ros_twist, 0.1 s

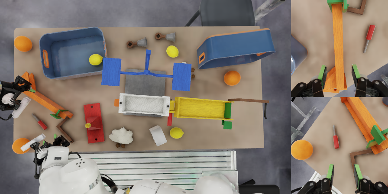R 311 377 112, 40 45 -80, 55 -81 -18, 40. L 496 465 128, -11 -15 -98, -84 54 1, 51. Camera 460 -8 931, 3 -2 -100, -1 -100 2

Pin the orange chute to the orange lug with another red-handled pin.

right_twist: {linear: {x: 0.059, y: 0.133, z: -0.123}, angular: {x: -0.30, y: -0.57, z: 0.67}}
right_gripper: {position: 0.040}
left_twist: {linear: {x: -0.001, y: -0.008, z: 0.008}, angular: {x: 0.01, y: 0.02, z: -0.04}}
left_gripper: {position: 0.050}
